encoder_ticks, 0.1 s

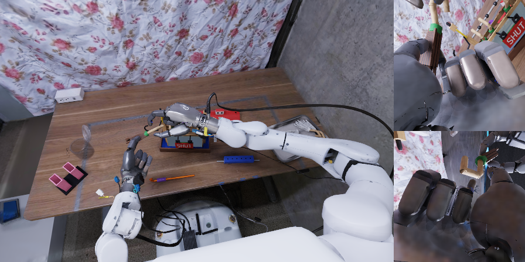R joints -8 -57 -73 -116 -7 17 -18, 452 113 321, -1 87 -50, -81 -31 -51, 28, tips -46 -136 236, -45 -174 240, -20 -140 138, -1 -141 133, 16 -150 128. L joints 93 -1 -2 -154 -64 32 42, 449 175 293, 74 -54 40, 43 -8 -90, 7, tips -77 155 208, -83 182 217, -43 153 124, -25 150 119, -9 162 112. Camera 41 38 878, 56 -10 -83, -18 -98 0
1952,1396,1213,732,1969,2238,1845,28,-46,-136,236,-45,-174,240,-20,-140,138,-1,-141,133,16,-150,128,3111,2038,2023,301,1322,2412,2524,7,-77,155,208,-83,182,217,-43,153,124,-25,150,119,-9,162,112

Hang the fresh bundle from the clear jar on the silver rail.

1950,1405,1210,737,1964,2232,1843,30,-46,-136,236,-44,-174,240,-20,-140,138,-1,-141,133,16,-150,128,3111,2038,2023,301,1322,2412,2524,0,-77,155,208,-83,182,217,-43,153,124,-25,150,119,-9,162,112
